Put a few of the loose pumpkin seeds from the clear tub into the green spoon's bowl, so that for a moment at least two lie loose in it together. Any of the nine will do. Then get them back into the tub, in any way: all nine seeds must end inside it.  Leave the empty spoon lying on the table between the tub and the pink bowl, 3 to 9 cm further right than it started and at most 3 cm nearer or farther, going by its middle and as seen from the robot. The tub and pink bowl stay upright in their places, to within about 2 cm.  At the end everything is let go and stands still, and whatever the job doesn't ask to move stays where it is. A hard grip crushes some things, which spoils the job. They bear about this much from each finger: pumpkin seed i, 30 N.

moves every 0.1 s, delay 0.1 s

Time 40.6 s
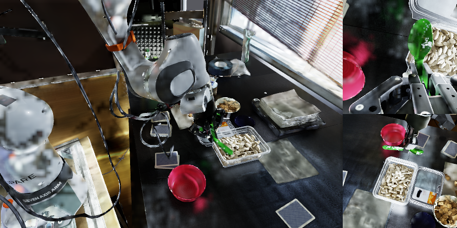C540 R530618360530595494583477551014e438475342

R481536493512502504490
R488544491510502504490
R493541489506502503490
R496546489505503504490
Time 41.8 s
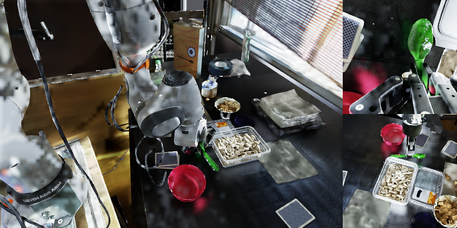C540 R524636361524596513584472546014e458483333

R498520493499503502512
R498520492499503503512
R498520492499503503500
R498518493499503502500
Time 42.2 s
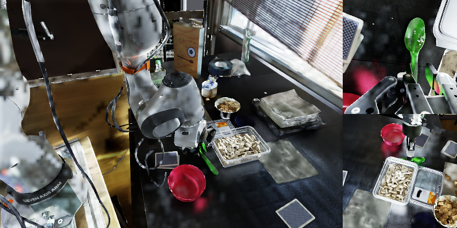C540 R524638361524596513585472546026e459483333

R499514495
R499509497
R500504499
hold
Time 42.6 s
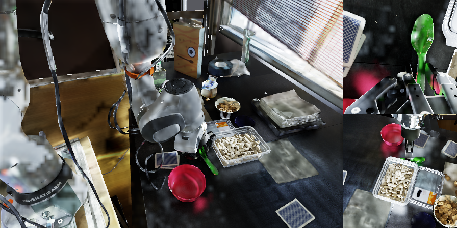C540 R524642360523596512586474544026e462486334

hold
R499498499
R499486499
R499473499
R498451499499499502500
R494432498498499504500
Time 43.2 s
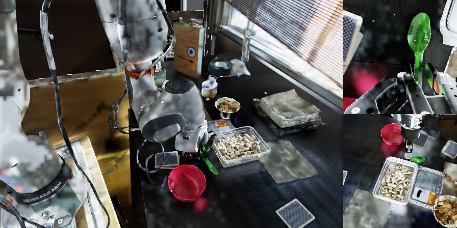C540 R525640360524596512586473544026e460485333

R491421497496500507527
R488416496495500509527
R486425496495500511540
R487435496494500512540
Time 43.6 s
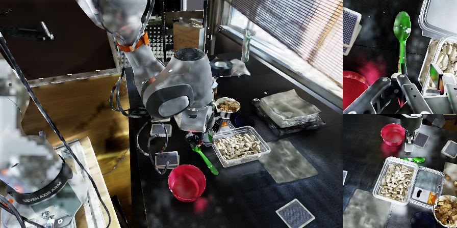C540 R526621360518598509587480546043e445475328

R489458496496501509540
R491476496497501506530
R492491496498501504521
R492498496498501503511
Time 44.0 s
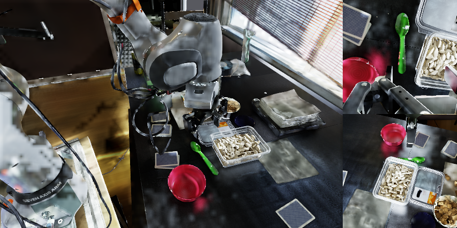C540 R525609360511599506588487547081e433470324

R494498496
R494498497
R496497497
R498496498
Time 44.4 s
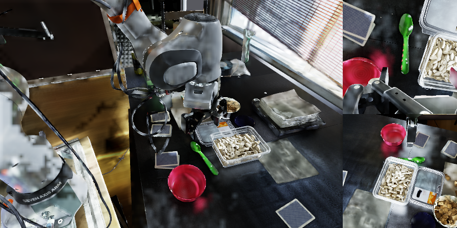C540 R523609359509599505588489547088e433470324

R499496498
R500496499
R500498499
hold
